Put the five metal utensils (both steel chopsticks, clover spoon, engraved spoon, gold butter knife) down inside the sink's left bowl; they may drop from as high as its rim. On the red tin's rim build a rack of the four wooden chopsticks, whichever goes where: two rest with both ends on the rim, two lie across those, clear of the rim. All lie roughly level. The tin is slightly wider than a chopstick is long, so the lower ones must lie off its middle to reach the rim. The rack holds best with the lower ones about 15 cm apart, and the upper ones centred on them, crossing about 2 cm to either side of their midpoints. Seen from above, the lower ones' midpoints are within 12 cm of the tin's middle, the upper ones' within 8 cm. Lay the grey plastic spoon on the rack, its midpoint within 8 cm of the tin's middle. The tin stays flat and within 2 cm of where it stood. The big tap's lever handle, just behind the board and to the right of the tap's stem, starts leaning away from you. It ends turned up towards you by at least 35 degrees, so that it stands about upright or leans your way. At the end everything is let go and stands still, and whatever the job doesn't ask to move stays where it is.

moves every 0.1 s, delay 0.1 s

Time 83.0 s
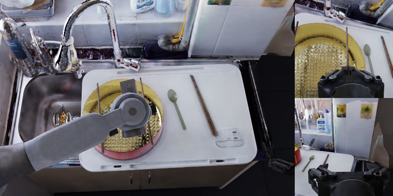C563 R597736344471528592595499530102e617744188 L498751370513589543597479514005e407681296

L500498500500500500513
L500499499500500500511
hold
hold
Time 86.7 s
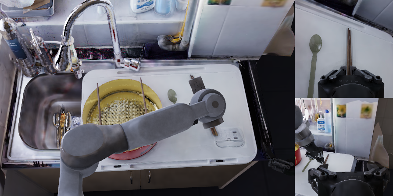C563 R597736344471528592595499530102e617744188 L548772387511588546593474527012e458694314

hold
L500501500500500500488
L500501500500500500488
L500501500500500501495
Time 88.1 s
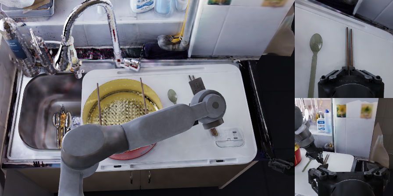C563 R597736344471528592595499530102e617744188 L548772387511588546593475527005e457693314

L491463499501510501495
L480459499502518502495
L474459495502525502495
L466461495503527502495
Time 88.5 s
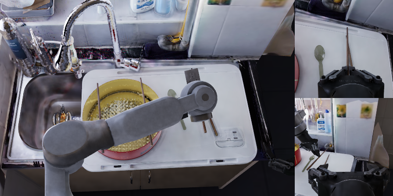C563 R597736344471528592595499530102e617744188 L542759386518588544597477507005e447686313

L469462494503528502495
L466470492503529503495
L463474494503528503495
L459482493502527503495e495380466
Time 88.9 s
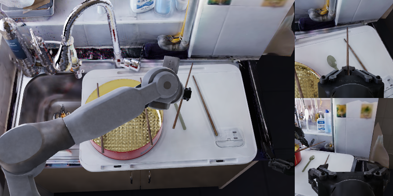C563 R597736344471528592595499530102e617744188 L529746383532587537592481466005e428674307

L449484496503529505495e512383461
L435492494503532507495e509417464
L426493493503534507495e496450470
L423495491502536507495e488471477
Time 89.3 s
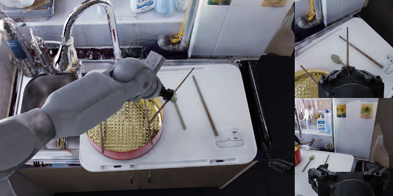C563 R597736344471528592595499530102e617744188 L517742380541587528574486435005e428645298

L424499489501536506495e489484484
L429501489501534506495e492492490
L435501492502531506495
L452502498502522503495
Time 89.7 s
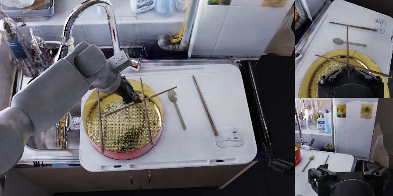C563 R597736344471528592595499530102e617744188 L491742374543590509535492407005e425639293

L465505500502518502495
L479511500501510501495
L492513502501503500495
L498512501
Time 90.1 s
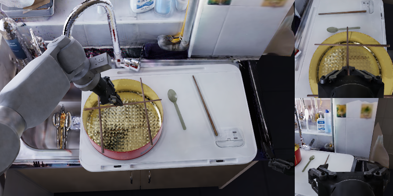C563 R597736344471528592595499530102e617744188 L479746373541591501514495401005e423641293

L499511500
L500506500
L500502499
L500499500500500500514
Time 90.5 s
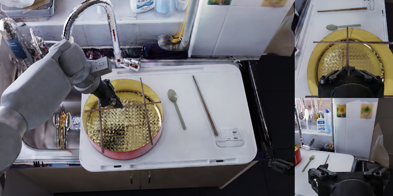C563 R597736344471528592595499530102e617744188 L479749373541591501514495401005e423643294

L500499500500500500513
L500499501500500500511
hold
hold
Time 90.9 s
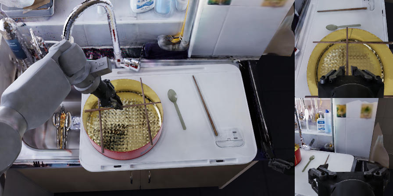C563 R597736344471528592595499530102e617744188 L479749373541591501514495401017e423642294

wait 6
L500494500
L500488500
L510480503500494499494
L521476504499488499494
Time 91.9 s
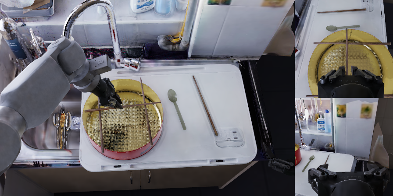C563 R597736344471528592595499530102e617744188 L479746373542591502516495401017e423641293

L537483503499481498495
L546492504498475497500
L550499500497473497500
L550498501497473497500
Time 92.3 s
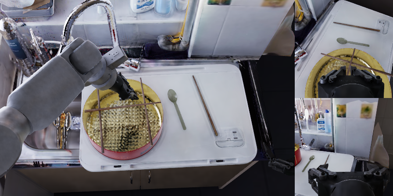C563 R597736344471528592595499530102e617744188 L494740378542589515547492412012e426637292

L550501499497474497500e527487503
L548504501497473497500e537484504
L544509502498473498500
L543512503498473498500
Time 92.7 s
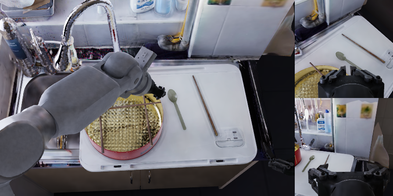C563 R597736344471528592595499530102e617744188 L515739381538588529579485440012e435635295

L544518501497473498500
L543522502497473497500e499558534
L541528504497472497500e482605547
L543531505496469494500e506599540
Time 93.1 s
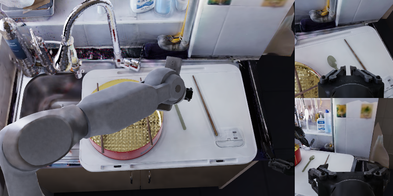C563 R597736344471528592595499530102e617744188 L531747384526587541595483475012e445645303

L546533502496468493500e536576526
L544534501496471495500
L530532504497479497500
L519532506499485498500e530540503
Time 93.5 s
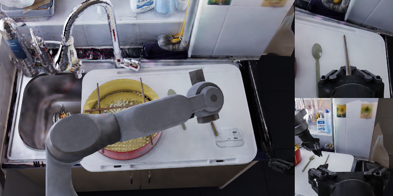C563 R597736344471528592595499530102e617744188 L549761385514588546595475517012e455675314

L504525506500491499500e511537501
L502520499
L499507501
L498502501e499507500
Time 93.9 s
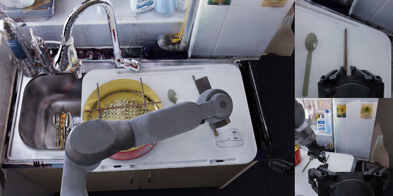C563 R597736344471528592595499530102e617744188 L552770386511588546593474527012e462686315

Le499506500
hold
hold
hold
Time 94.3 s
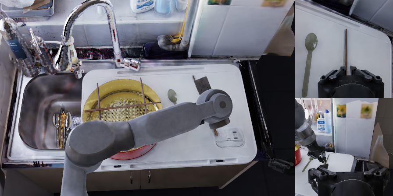C563 R597736344471528592595499530102e617744188 L552770387511588547593474527012e461688315

L498500500
L498500500
L499503500e497515499
L499505500e498518499
L501509498
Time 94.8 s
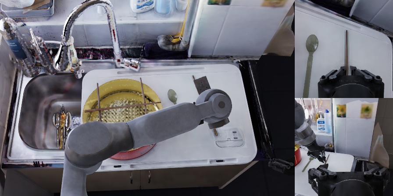C563 R597736344471528592595499530102e617744188 L551771387511588547593474527012e461690315

L500506501
L500504501
hold
L500501500500500500488
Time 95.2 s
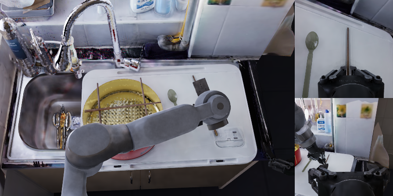C563 R597736344471528592595499530102e617744188 L551773387511588546593474527012e461693315

L500501500500500500488
L500501500500500500494
L500501501500500500495
L500500500500500500495
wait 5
L500495500
L500489500
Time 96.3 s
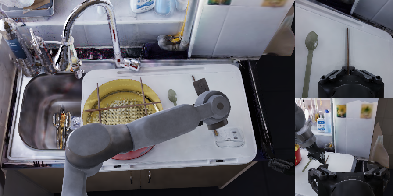C563 R597736344471528592595499530102e617744188 L551773387511588546593474527005e460692315

L496475499500505500495
L490464498500510500495
L476459496501518500495
L469461491501526500495e441486494
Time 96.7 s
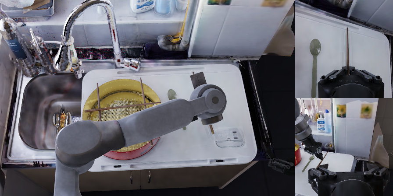C563 R597736344471528592595499530102e617744188 L549765386513588545595475521005e456688315

L464462489501528500495e439486489
L467462487501528499495
L465465487501528500495
L461470488501528500495
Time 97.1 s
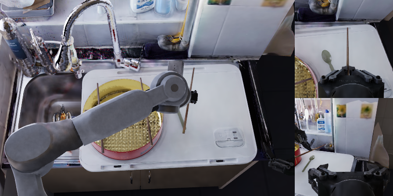C563 R597736344471528592595499530102e617744188 L533749380531588535594476476005e432678309

L459477488501528500495e504356459
L444479489502531503495e523360453
L426485487501534504495e525392454
L414485485500537504495e509429462
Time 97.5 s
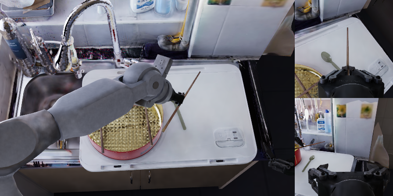C563 R597736344471528592595499530102e617744188 L526743375543587525581476446005e428650301

L406487482500540504495e497456471
L404492476499542504495e493475480
L407498472498542505495e491488488
L412502473498540505495e491499495
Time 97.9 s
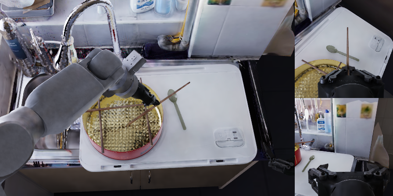C563 R597736344471528592595499530102e617744188 L505741370548587508552479417005e429637293

L430506481498531504495
L455508494500519502495
L482510497501511500495
L492512502500503500495
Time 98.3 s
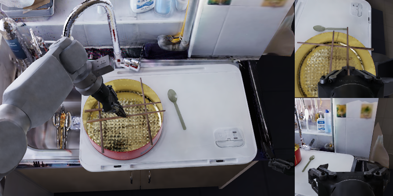C563 R597736344471528592595499530102e617744188 L481744362543589488515479403005e427638293

L498511501
L499510501
L500504501
hold
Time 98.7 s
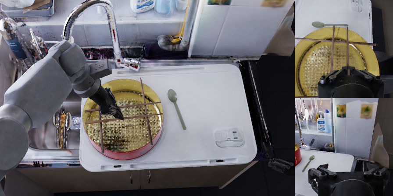C563 R597736344471528592595499530102e617744188 L480749362543589487514479403005e426641295

L500499501501500500514
L501499501501500500513
L500498500500501499511
hold
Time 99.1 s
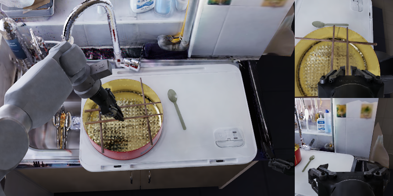C563 R597736344471528592595499530102e617744188 L480749362543589487513479403016e426641295

hold
hold
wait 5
L500494500
L500488500
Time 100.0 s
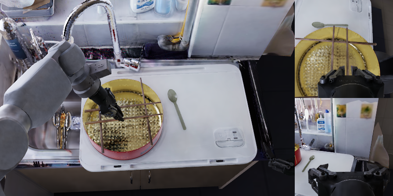C563 R597736344471528592595499530102e617744188 L480749362544589487513479403017e426640295

L509480504501493501507
L517477507502486502507
L529484507502480503505
L536494508501475503500
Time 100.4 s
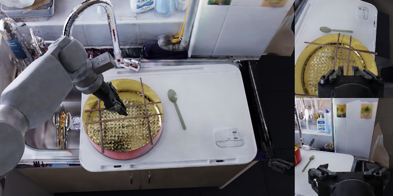C563 R597736344471528592595499530102e617744188 L483742364544590493524481405023e426636292

L539499505501474503500
L538499506501474504500e525480494
L538499505501474504500e537477495
L534501507502473505500
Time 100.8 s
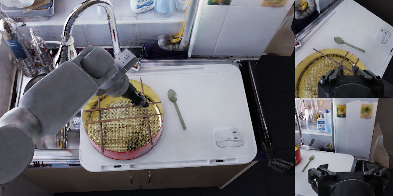C563 R597736344471528592595499530102e617744188 L501739372538591515565485425024e434629289

L530505506501473505500
L533506505501474505500
L530510508502473505500
L527513508503473505500e439612561
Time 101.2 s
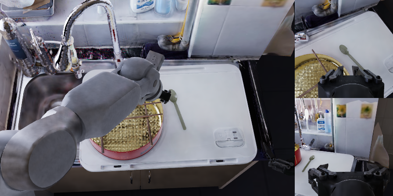C563 R597736344471528592595499530102e617744188 L514740376523592530590492457024e448627291

L526521507501467502500e447653569
L527523507501460502500e488634557
L516532507501454502500e518611542
L510545501499453502500e539588529
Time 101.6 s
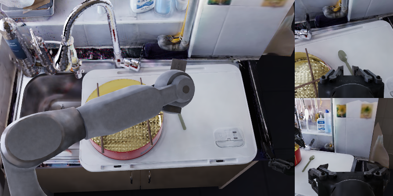C563 R597736344471528592595499530102e617744188 L523747382507591541599499487024e441656307

L512551492497468501500e540562516
L511542497499483501500
L501525504501492500500
L501518500
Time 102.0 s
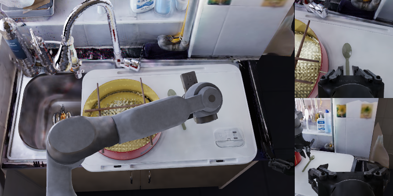C563 R597736344471528592595499530102e617744188 L527765381489591540596500528024e453680314

L498508501e500511500
L500504499e501509500
hold
hold
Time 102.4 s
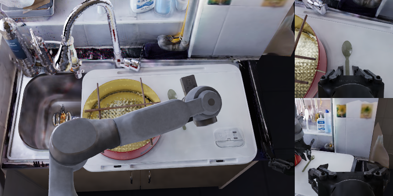C563 R597736344471528592595499530102e617744188 L527768381489591540596500528024e453683315

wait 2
L499503502
L498506505
L498509504
L499510502
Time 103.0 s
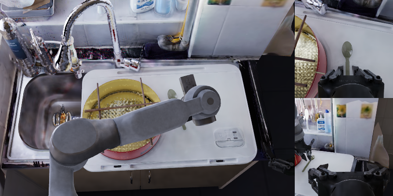C563 R597736344471528592595499530102e617744188 L526769382489591540596500528024e453684315

L500510500
L501509500
L501505499
L501502499
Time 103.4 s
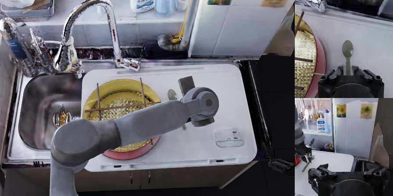C563 R597736344471528592595499530102e617744188 L526773383488591540596500528024e454686315

L501500500500500500476
L501500500500500500476
L501500499500500500486
L501500499500500500489
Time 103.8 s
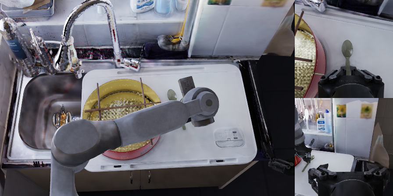C563 R597736344471528592595499530102e617744188 L526773383488591540596500528012e454686315

L501500499500500500489
L501500499500500500489
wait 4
L500494500
L499489500
L498473501501501500490
L496462500502501501490
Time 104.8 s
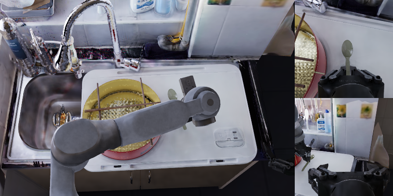C563 R597736344471528592595499530102e617744188 L526770382488591539596500528012e453684315

L491447500505502501490
L486441496507504501490
L471445492506505500490
L460455487503506500490
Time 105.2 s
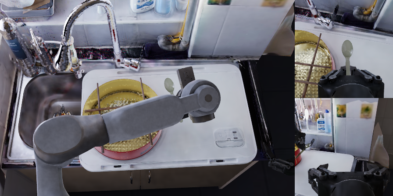C563 R597736344471528592595499530102e617744188 L520749381488588546597500525012e445674312

L446475484499505501490
L443489482497505500490
L440501481496505499490
L443504482496505499490
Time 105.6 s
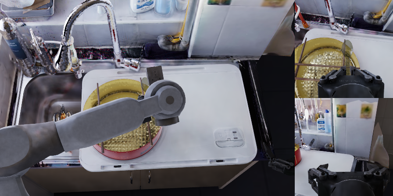C563 R597736344471528592595499530102e617744188 L497740374491589545598501519012e422669304

L454508484496504499490
L464510488497503499490
L481513493e484499487
L492516497e495498496
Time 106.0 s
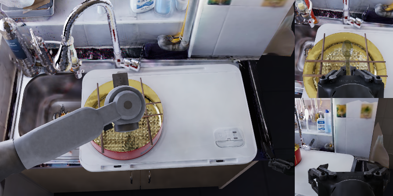C563 R597736344471528592595499530102e617744188 L480743368494591541599500514012e405671293

L498513499
L498511500
L499507500
L499502500
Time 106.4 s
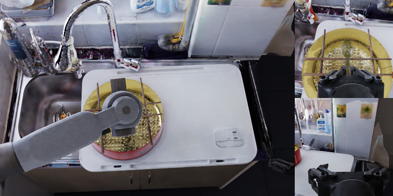C563 R597736344471528592595499530102e617744188 L479748367494591541599500513012e404671292

L499500501500500500514
L499500501500500500513
L499500501500500500511
hold
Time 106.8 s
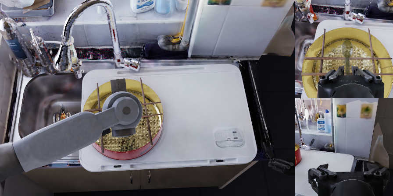C563 R597736344471528592595499530102e617744188 L479749367494591541599500513021e404671292

hold
hold
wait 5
R496500504500499500460 L500494500
R492501509499498500460 L500489500
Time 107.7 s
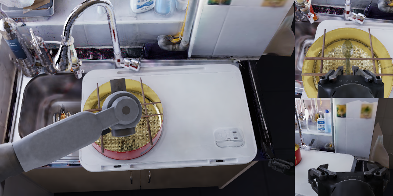C563 R597735344471528592595499531097e619743189 L479749367494591541599501513023e404671292

R482503520498496499460e532488521 L498475500501499500537
R473503528498494499460e544483532 L496466499501500500537
R461505537498491498460 L478466494506502500526
R456505545497490499460 L458473488511502501508e459492457
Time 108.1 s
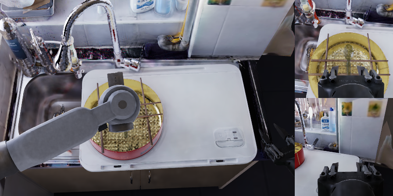C563 R588737353466530589593499536041e630740200 L476738367494590543599500513055e401668288

R454505548497489499467e543481575 L448482480512503501500e451500443
R455505550497489498480e539474578 L448486477512505501500
R456508549496489497495 L447489476512504501500
R456506550497490497500 L450489477512504501500
